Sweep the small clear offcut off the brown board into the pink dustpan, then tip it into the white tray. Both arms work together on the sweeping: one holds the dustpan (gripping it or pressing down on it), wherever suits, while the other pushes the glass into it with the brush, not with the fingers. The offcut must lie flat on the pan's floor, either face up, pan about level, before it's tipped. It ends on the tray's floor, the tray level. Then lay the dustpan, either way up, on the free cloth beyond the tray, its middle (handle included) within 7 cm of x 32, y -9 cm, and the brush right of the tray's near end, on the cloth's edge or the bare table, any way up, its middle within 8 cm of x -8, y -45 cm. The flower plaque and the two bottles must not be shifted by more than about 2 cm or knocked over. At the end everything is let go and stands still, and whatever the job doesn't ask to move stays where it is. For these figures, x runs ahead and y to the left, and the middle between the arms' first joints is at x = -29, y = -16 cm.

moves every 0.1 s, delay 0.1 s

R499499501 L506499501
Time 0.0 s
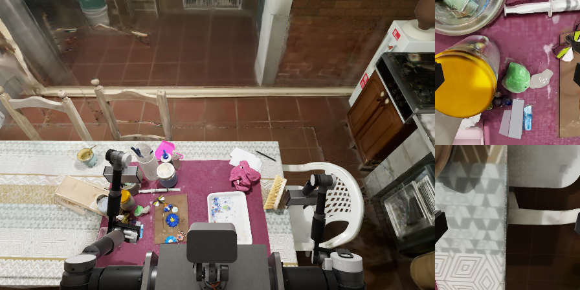C556 R600818369498600497600502502082e612804307 L392801390500600500600500499082e389791331

R499499501500502500500 L513497504
R499498501 L515496505502501501500
R499498501500502500500 L515496505
R499498501 L515496504
R498498501500502500500 L515496504502501500500
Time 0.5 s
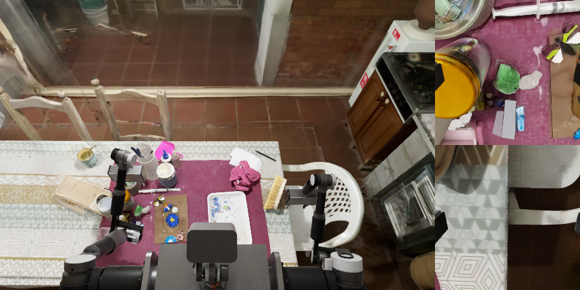C556 R600817369499600497600501501082e612803308 L399799391499600501600501498082e392791332

R498498502501502500500 L515497505
R499498502501502500500 L515497505502501501500
L509497503
R499500500 L510497503
R499499501500502500500 L513496504e514499503
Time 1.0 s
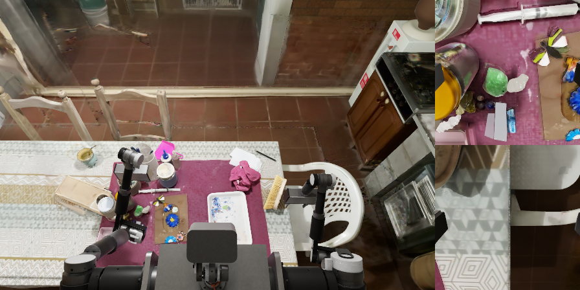C556 R599815370499600499600501499082e611803309 L404799392498600502600503497082e396790334

R499498502 L515496505502501500500e514499503
R498498501500502500500e504498503 L516496505
R498498501e504499502 L515496504
R500498501500502500500 L515496505502501501500
R499498502501503500500 L515496505
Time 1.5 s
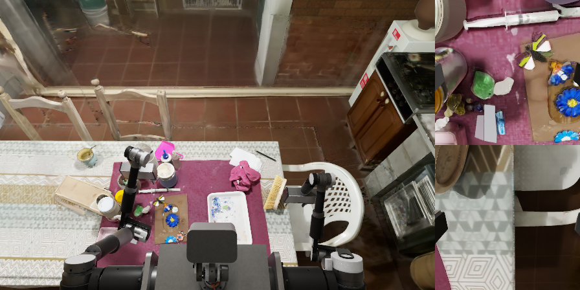C556 R598814371499600500600501497082e611803310 L411797394497600504600504496082e401789335

R498498502 L515496504
L509497503
R499500501500502500500 L509497504502501500500
R499499501 L513497505
R499498501500502500500 L515496505502501501500
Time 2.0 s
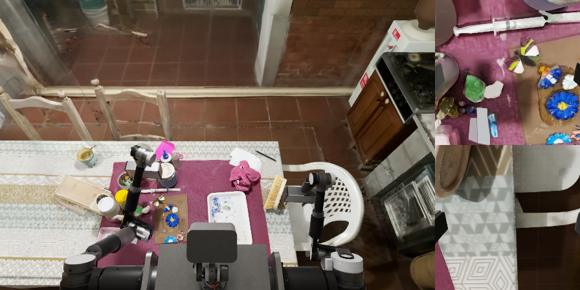C556 R598813371499600501600501494082e611802311 L417796396496600505600504495082e404788337

R499498502 L515496506e500496505
R498499502500502500500 L515496506e499496505
R498499501 L513496506502501500500
R498498501500502500500e505498502 L514496506503501501500
R499498502e505498502 L515496505
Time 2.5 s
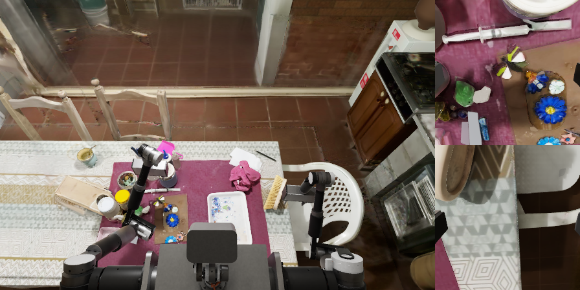C556 R596811372499600502600501491082e610802312 L424795398494600507600506495082e406786339

L510497503
R499500501501502499500 L509497505502501500495
R498499502 L512497508502501500495e496495506
R498499502 L513496508502501501500e496493508
R498499502500502500500 L512496508502502501500
